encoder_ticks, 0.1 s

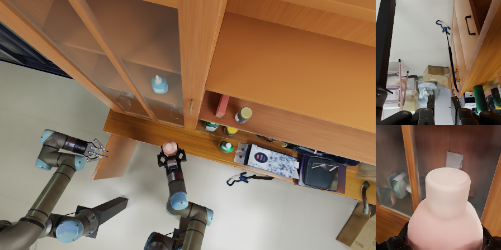R joints 83 -99 134 -181 -63 163, 534 -113 711, 78 36 -51, 42 -91 0, 73. L joints 94 -84 121 -115 -149 111, 425 238 598, -6 -86 -51, 99 -11 7, 22. Camera 444 -223 1919, 18 4 -98, 22 -98 0
2993,924,3572,-6,1333,3905,73,3115,1095,3430,743,358,3306,22

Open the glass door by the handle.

2837,816,3567,170,1470,3783,34,3043,1036,3443,561,353,3034,22
